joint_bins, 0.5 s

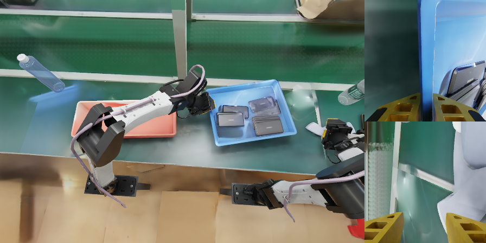R joints -59 96 43 6 -34 42, 282 -583 72, 77 -20 -60, -63 -15 -76, 39. L joints -43 114 82 -21 23 -62, 326 -92 107, 15 -67 -73, 13 -72 68, 7. Camera 5 -7 800, 34 4 -94, 6 -100 -2

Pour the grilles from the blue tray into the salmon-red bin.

128 127 128 128 129 129 141 154 90 103 105 141 152 0
